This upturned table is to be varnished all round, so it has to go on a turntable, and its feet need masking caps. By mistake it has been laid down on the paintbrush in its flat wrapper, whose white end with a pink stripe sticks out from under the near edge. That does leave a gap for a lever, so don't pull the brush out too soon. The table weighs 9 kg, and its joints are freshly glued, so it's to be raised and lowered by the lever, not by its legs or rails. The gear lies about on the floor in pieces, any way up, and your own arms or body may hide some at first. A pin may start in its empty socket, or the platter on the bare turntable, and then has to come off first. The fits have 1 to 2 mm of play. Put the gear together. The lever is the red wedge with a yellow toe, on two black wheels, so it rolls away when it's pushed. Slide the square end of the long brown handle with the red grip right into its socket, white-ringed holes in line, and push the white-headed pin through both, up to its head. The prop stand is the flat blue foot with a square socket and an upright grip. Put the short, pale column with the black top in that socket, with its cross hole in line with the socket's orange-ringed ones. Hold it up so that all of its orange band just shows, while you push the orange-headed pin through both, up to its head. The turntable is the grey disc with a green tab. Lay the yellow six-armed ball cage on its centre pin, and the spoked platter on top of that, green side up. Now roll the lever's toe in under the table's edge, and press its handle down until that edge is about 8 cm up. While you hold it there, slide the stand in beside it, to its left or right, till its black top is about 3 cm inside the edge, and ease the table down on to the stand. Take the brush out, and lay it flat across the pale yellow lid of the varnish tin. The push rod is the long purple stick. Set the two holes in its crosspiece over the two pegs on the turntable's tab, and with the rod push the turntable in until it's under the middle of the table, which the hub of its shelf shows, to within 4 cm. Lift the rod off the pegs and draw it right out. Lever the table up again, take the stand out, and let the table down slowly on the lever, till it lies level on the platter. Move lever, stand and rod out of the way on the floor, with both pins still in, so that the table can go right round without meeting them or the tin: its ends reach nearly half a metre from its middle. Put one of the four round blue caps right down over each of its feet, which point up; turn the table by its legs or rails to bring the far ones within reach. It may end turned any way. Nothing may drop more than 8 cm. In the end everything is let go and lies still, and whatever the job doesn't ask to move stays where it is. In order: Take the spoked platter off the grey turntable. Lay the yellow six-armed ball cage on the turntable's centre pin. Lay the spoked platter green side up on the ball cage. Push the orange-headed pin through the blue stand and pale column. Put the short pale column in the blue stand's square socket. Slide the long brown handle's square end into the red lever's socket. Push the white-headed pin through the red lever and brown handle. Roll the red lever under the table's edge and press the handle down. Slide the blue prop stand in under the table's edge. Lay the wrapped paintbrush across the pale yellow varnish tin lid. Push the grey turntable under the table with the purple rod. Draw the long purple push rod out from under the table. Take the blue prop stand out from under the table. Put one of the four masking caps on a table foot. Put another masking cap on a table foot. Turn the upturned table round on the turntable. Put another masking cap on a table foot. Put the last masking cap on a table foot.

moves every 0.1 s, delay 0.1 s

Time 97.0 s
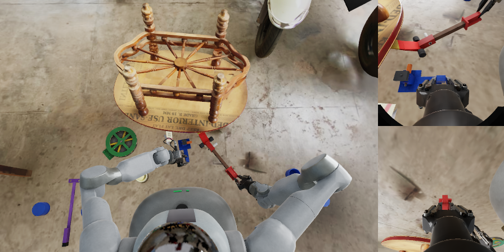C572 R576837279472588537419499441020e621685266 L507853307548587510519500402030e410733259

R502501499
R502502499
R502502499
R502502499
R502502499
R501502499 L499501509501499500490
R501502499 L497502518
R502501499 L495502524
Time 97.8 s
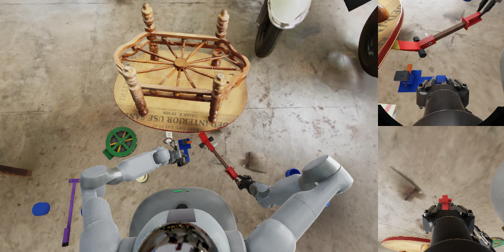C572 R576837279472588537419499441020e622685265 L508853309549587510519500402030e411733260

R502501499 L492502527502499501490
R501502499 L490502526
R501502499 L491502523
R501502499 L491502517
R501501499 L491502515
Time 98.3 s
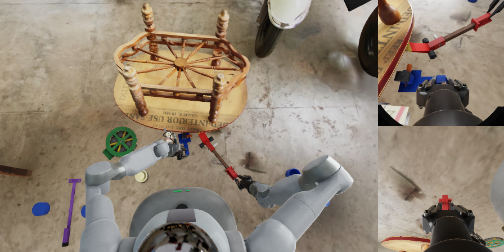C572 R576837279472588537419499441020e622685265 L507853319549586512520502402030e415732263

R501501499 L493502513
R501502499 L492502515
R501502499 L491502512
R501501499 L492502508
R501501499 L493503507
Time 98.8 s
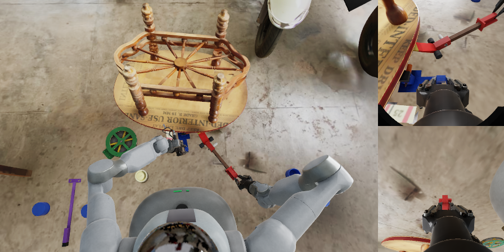C572 R576837279472588537419499441020e622685265 L506853324549586512520502402030e418732265

R501502499 L494503508
R501502499 L493503510
R501501499 L492503510
R501501499 L491503507
R501502499 L492503504
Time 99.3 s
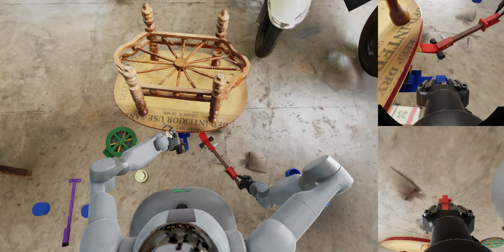C572 R576837279472588537419499441020e622684266 L506853327550586512519502402030e419732266

R501502499 L493503502
R501501499 L493503502
R501501499 L493503502
R501502499 L493503502
R501502499 L493503502
R501501499 L493503502
R501496499498500498490 L493503502
R502490499496500496490 L493503502
R501488498495501496490 L493503502
R500489498496501497490e506486494 L493503502
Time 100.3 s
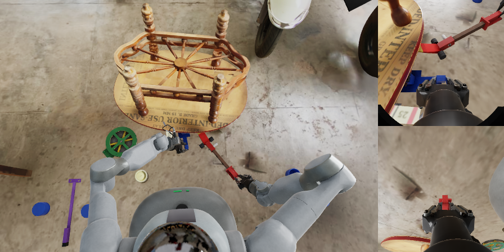C572 R576834279475591534419500441020e622680266 L506853327550586512519502402030e420732266

R499491499497500498490e506488493 L493503502
R500491499497501498490 L493503502
R500492499497501498490 L493503502
R499492499497500498490 L494502501
R500492499497500498490 L494502502
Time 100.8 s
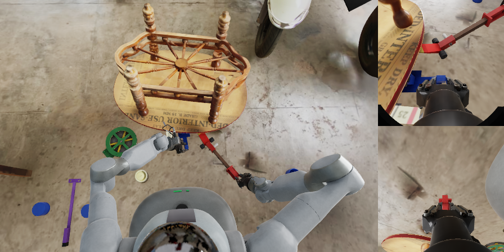C572 R576830279479593529419500441020e624674265 L506853327550586511519502402030e420732266

R500492499496500498490 L494502502
R499491500496501498490 L494502502
R498491501497500498490 L494502502
R498490501497500498490 L494502502
R497488501496500497490 L494502502
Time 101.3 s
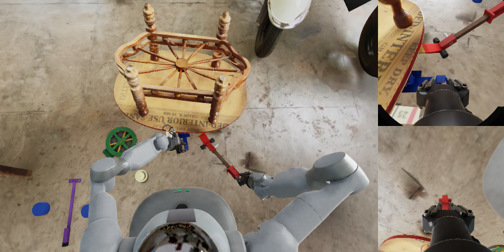C572 R576826279483596523419500441020e623669265 L506853327550586511519502402030e420732266

R497487501496500497490 L494502502
R496486502496500497490 L494502502
R497491501497500498490 L494502502
R497496502 L494502502
R498499501 L494502502
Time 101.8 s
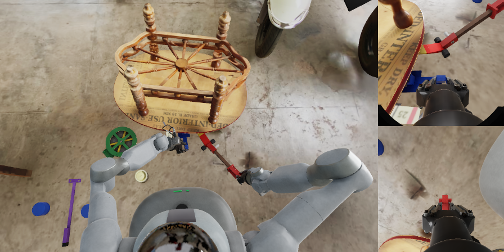C572 R576821280487598518419500441020e621664267 L506853327550586511519502402030e420732266

L494502502
L494502502
L494502502
L494502502
L494502502
L494502502500499501514
L494502502500499501512
L494502501500499501509
L498501499
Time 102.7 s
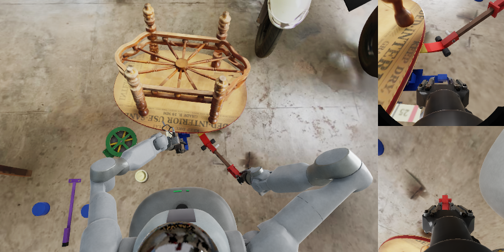C572 R576821280487598518419500441020e621664267 L505853328549586512520502402041e417731266

L489484497
L480467495
L478466501497490502531
L486473504493481503531
L490486505490470504522
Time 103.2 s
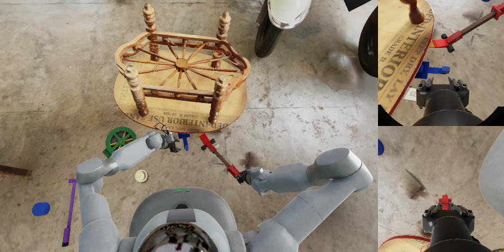C572 R576821280487598518419500441020e621664267 L494843329542590515535499406066e409727265

L484496510489461506506
L483501509489458505500
L486500512491459505500
L479501515494456507500
L477502515495453507500e519513499
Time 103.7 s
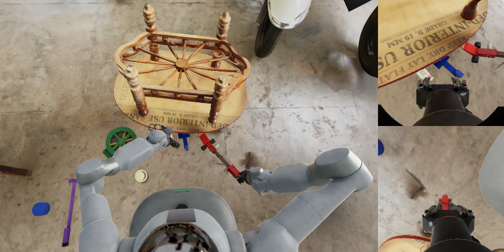C572 R576821280487598518419500441020e621664267 L483843337517596524589495455071e411729264

L480504510497452504500e522517496
L480502514500455505500
L491502506500474502500
L502502499499493499500
L501501498
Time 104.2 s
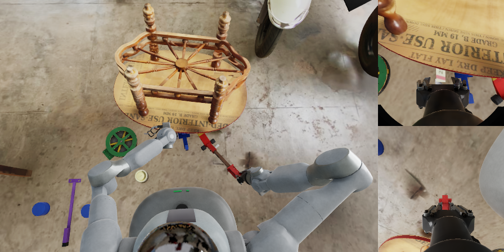C572 R576821280487598518419500441020e621664267 L475844341496596526599501511071e419734263

L501500498
L502500499
L503500499
L503500499
L503500499
L503500499
L503500499
L502500499
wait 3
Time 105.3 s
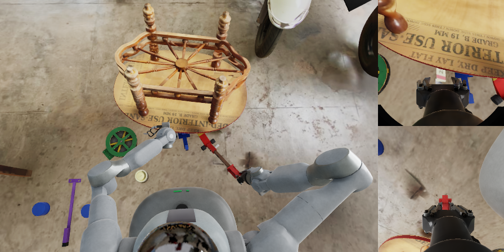C572 R576821280487598518419500441020e621664267 L475844341497597526599500511071e420735263

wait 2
L499514504
L498528509
L494529508
L492522506
L494513505
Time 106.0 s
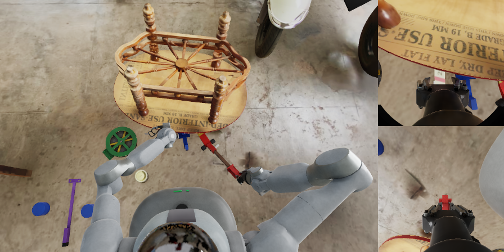C572 R576821280487598518419500441020e621664267 L476854343498597525599499511071e425736265

L496508504
L497503504501500501460e503494508
L498501504501500501460e501493508
L497499504501500501469
L497499503500499501487
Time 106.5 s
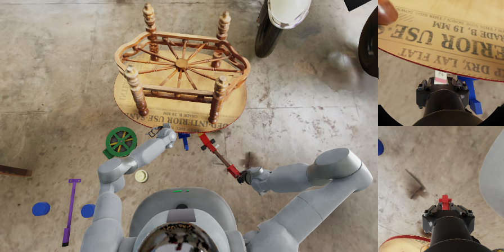C572 R576821280487598518419500441020e621664267 L475856344497597526599500512044e428735266

L498499502500500501487
L498499502500500501487
L498499502
L498499502
L498499502
L498499502
L499499502
hold
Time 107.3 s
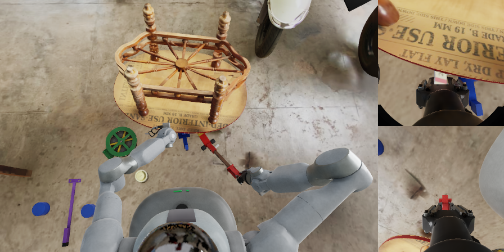C572 R576821280487598518419500441020e621664267 L475856345497597525599500512044e427735266

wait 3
L501496489
L503493477
L507496460
L510499449
L513499444
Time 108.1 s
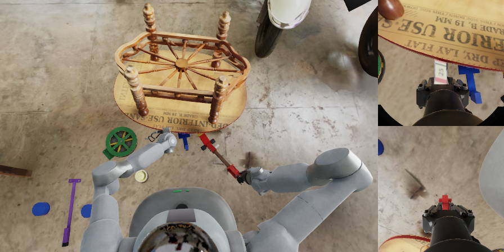C572 R576821280487598518419500441020e621664267 L475854332495597526599502513044e420736261

L513499445
L512499446
L510499446e484512468
L507496447500503499490e482510468
L505493449499504498490
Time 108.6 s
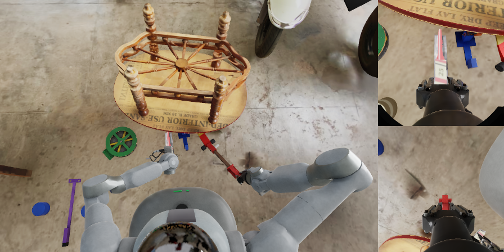C572 R576821280487598518419500441020e621664267 L479854305496597525599501511044e408738249

L485478464498516500490
L470466474496528501490
L455461484497535501490
L454462485497539500490
L447471480497542500490
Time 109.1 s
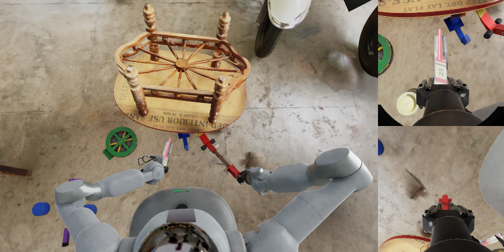C572 R576821280487598518419500441020e621664267 L463840292506598519592502462044e387723244

L444476480498544499490
L440483478498544499490
L439488477499545498490e472438491
L435499476500546497490e480451489
L430510476501546498490
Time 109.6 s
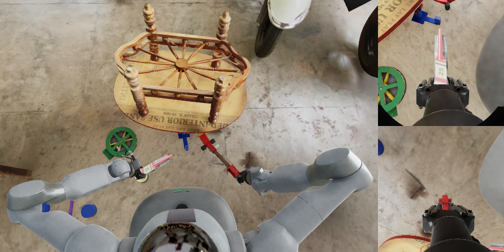C572 R576821280487598518419500441020e621664267 L436832284523597508535500406044e370697241

L446520482501531499490
L465524490501518499490
L485515495500509500490
L493507495
L500501497
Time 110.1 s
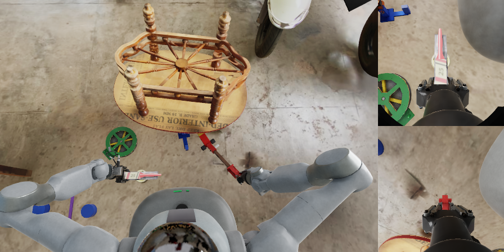C572 R576821280487598518419500441020e621664267 L420839280525597501503501400044e368691239

L501500498
hold
hold
L500500498
L500500498
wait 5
L500503499
L499506499500499501490
L498506500
L498506500500499502490
L497507500
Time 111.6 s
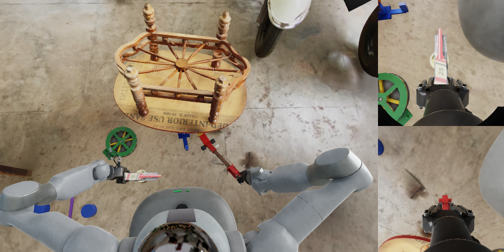C572 R576821280487598518419500441020e621664267 L420841279523597501503500400044e369692240

L499506500500499501490
L498503500
L499502501
L499501501
L499501501
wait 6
L499501501500500501522
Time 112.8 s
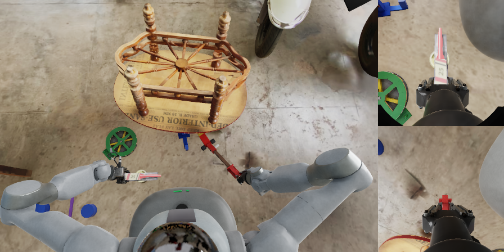C572 R576821280487598518419500441020e621664267 L420842278523597501504500400044e369693241

L499500501500500501522
L500500500500500500518
L501500500500500499505
L496482499
L492464498
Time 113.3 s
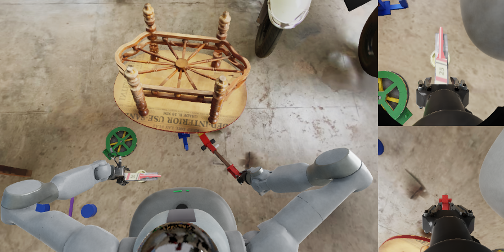C572 R576821280487598518419500441020e621664267 L419841278522597501504500400064e368691239

L483464491496495497477
L481474482491491493477
L466491469486484489484
L455502463483478487500
L445509456483474490500
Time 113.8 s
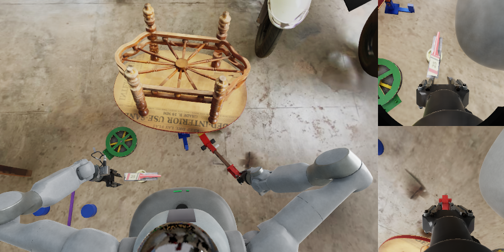C572 R576821280487598518419500441020e621664267 L408831267538592489523479405042e364685229

L444510454484473492500
L446509452487472494500
L445510453489472497500e498507482
L446509450491472500500e497505479
L447508454493471502500
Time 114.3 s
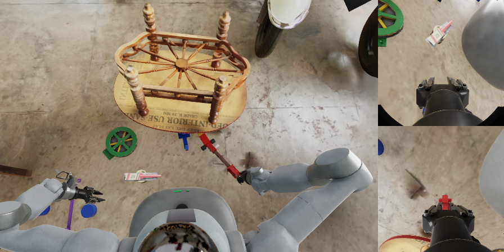C572 R576821280487598518419500441020e621664267 L382836245553585493562456435042e363687223

L449507454496472506500
L449508451497474508500
L451507449498475511500
L451508450499475513500
L454507451501477515500
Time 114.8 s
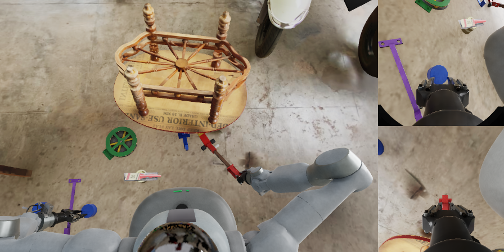C572 R576821280487598518419500441020e621664267 L356840224536592515591468475042e362687215

L455508449501480518500
L457506451503482520500
L459506451504483521500
L480504469501491512500
L501503489e500501494
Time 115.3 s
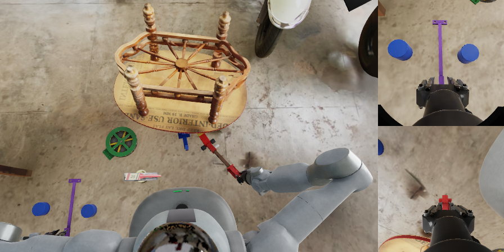C572 R576821280487598518419500441020e621664267 L335843201499597525600500503042e362688212

L502500504e500498495
L499498502
L499498501
hold
hold
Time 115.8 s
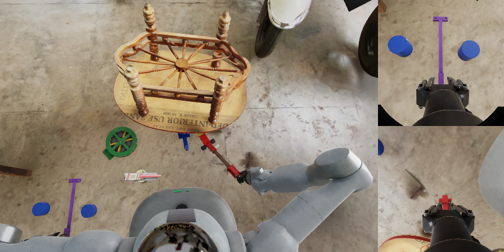C572 R576821280487598518419500441020e621664267 L335844202499597525600500503042e362690211

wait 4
L500513507
L500527513
L502529513
L500521508
L496511502
L497508501
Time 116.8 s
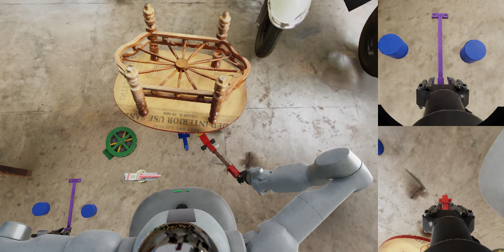C572 R576821280487598518419500441020e621664267 L335853206499597526600500503042e364698212

L500505500500500500468
L501503500500500500468
L500502499500500500477
L500501500500500500491
L500501500500500500491
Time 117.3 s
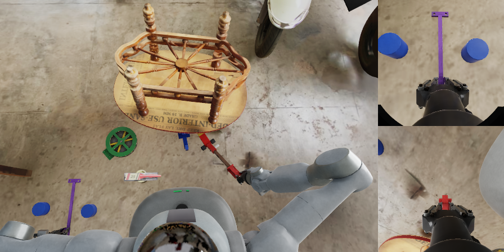C572 R576821280487598518419500441020e621664267 L334855206499597526600500503020e364697212

L501501500500499500491
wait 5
L501483502500501500490
L501465503
L500472523502509498490
L503490541503518496490
L504502563504524496490
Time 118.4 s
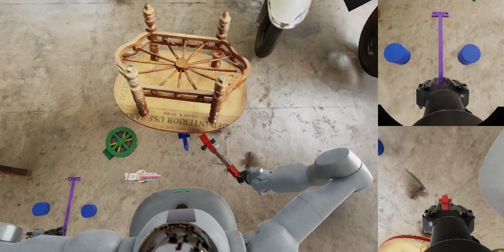C572 R576821280487598518419500441020e621664267 L337846214506596527599496489020e362690213

L494502570504527498490
L484498571502528500490
L478494570501528503490e504512510
L469486568500526506490e503508511
L463481565499524508490
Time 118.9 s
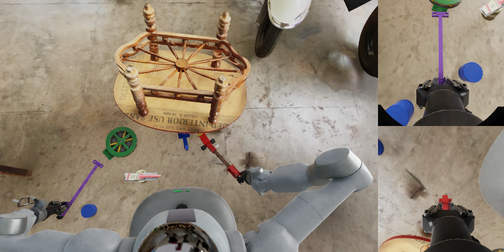C572 R576821280487598518419500441020e621664267 L333845247519596520582496443020e364695219

L471485549498516507490
L481491537499509505490
L496502518499505502490
L502507513
L506510508
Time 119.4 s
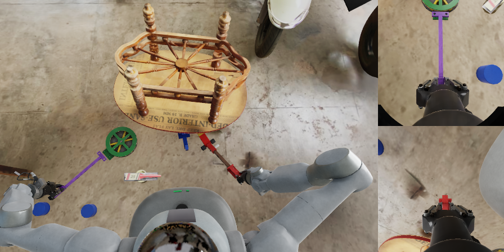C572 R576821280487598518419500441020e621664267 L327843263516597516571500429020e366699225

L506510508
L502505505
L499501501
L496499500
L496498500
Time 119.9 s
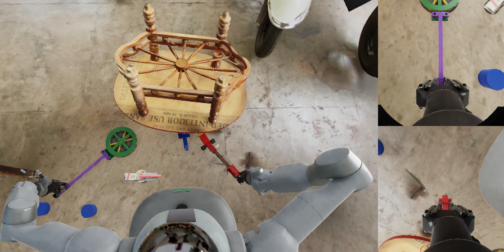C572 R576821280487598518419500441020e621664267 L330846265516597516571500429020e367701227

L496498499
L497499500
L497499500
L497499499
L497499499
L497499500
L497499500
L498499499
L498499499
L498499500
L497499500
L497499499
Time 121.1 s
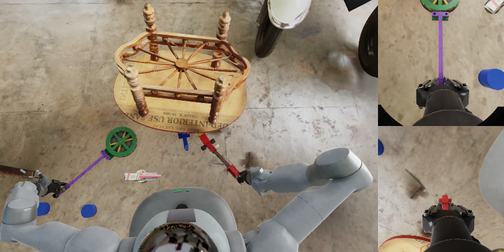C572 R576821280487598518419500441020e621664267 L329846265516598516571500429020e367701227

L498499499
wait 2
L498499499
L498499500
L498499500
L498499500
L498499500
L498499500
L500500501
L501500502
L503501503
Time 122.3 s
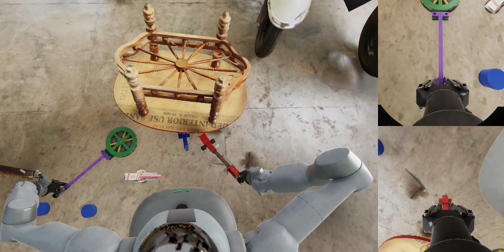C572 R576821280487598518419500441020e621664267 L330846266516598516571500429020e367701227

L503502504
L502502503
L502502502
L502502502
L502502502
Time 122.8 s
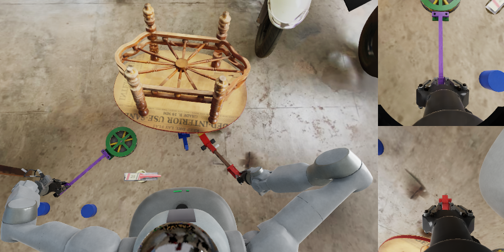C572 R576821280487598518419500441020e621664267 L330846266515598516571500430020e367701227

L503503503
L502503503
L501502503
L501502502
L501503501
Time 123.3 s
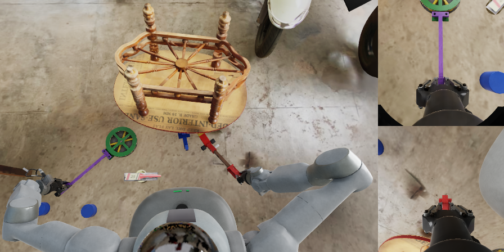C572 R576821280487598518419500441020e621664267 L331847267515598516571500429020e368702228

L500504501
L499504500
L499503498
L500505498
L501506499
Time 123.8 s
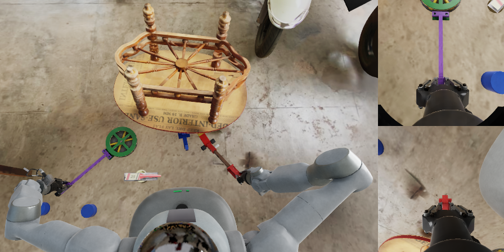C572 R576821280487598518419500441020e621664267 L331849267515598516571500429020e369704228

L501506499
L500506500
L500504500
hold
hold
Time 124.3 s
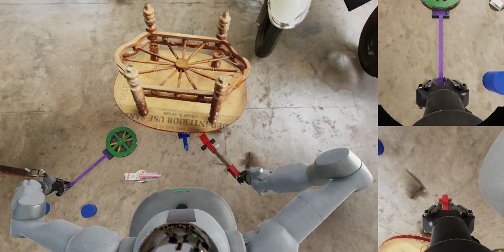C572 R576821280487598518419500441020e621664267 L331851267515598516571500429020e370707229

hold
L501500499499500501490
hold
L502499501498500501490
L502498502
L507498507
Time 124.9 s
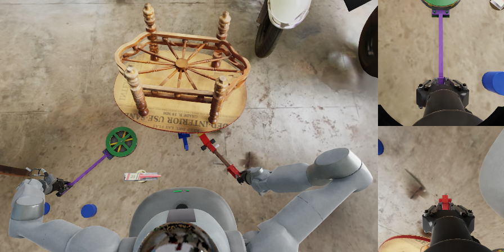C572 R576821280487598518419500441020e621664267 L331851267514598513571500430020e369705229

L511499512
L517500518500500500490
L520500520
L522500521
L521500521
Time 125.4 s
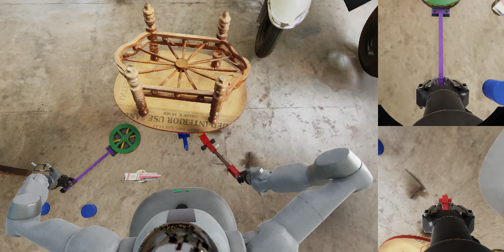C572 R576821280487598518419500441020e621664267 L338851274513598513571500430020e369703231

L521499522
L522499523
L523500523
L524500523
L525500525
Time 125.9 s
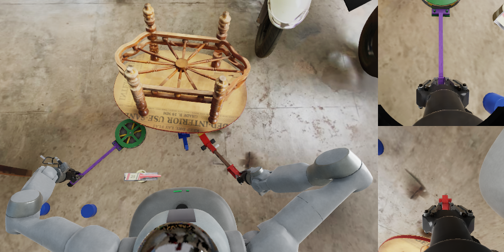C572 R576821280487598518419500441020e621664267 L347851283512598512572500430020e369701234

L526500526
L527500527
L527500527
L527500528500501500490
L527501528e506507508
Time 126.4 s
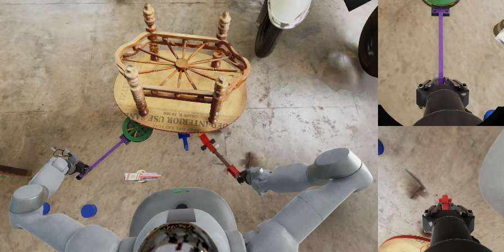C572 R576821280487598518419500441020e621664267 L358851294512599512571500430020e371702238

L525501527500500501490e506508507
L524502522
L519502517
L515501516500501500490
L510503512
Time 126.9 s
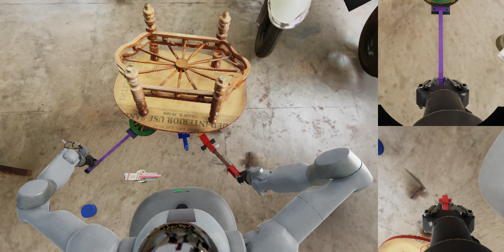C572 R576821280487598518419500441020e621664267 L368852303511599511572500430020e374705242

L507504509499501501490
L503503504499500501514
L503501503500500500514
L493500493503500497511
L484502484506500494500
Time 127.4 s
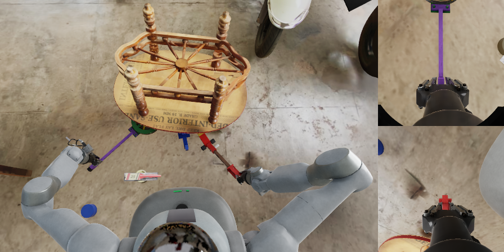C572 R576821280487598518419500441020e621664267 L370853306513598513571500429032e375707242

L474503474506500495500
L473503474506499495500
L478502478507499494500
L477504476506500494500
L482502484503500497478
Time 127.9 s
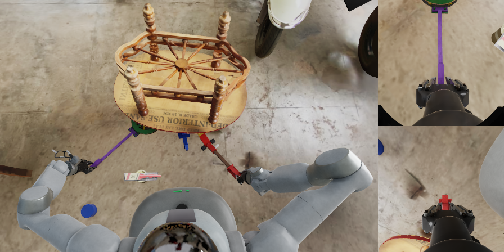C572 R576821280487598518419500441020e621664267 L359854294525594524571500429032e373708236

L490501494500499500478
L503500503500500499484
L504500503501500499491
L503500503501500500491
L504500502501500500491
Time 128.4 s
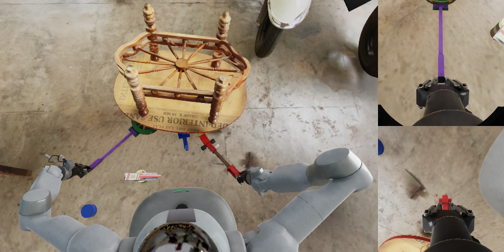C572 R576821280487598518419500441020e621664267 L356854292524594525571500430020e373710234

L504500501
L503501501
L503501501
L502500501
L502500501
L502500501
L502500501
L502500501
L502500501
L502500501
L502500501
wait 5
L500499501499500501490
L501498501
